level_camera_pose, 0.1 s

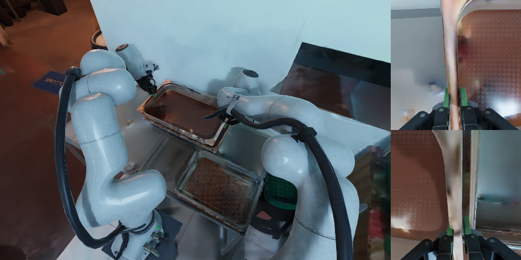R 154 870 696, -21 98 0, 86 19 -48, 17. L -256 873 928, 26 96 9, 84 -18 -51, 17. Camera 1066, 0 80 60, 100 0 0
R538718424479598500586519452017 L436718482526596509584482449017

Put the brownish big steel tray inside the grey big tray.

R541720426478597498586518452000 L438720483524597506585482451000
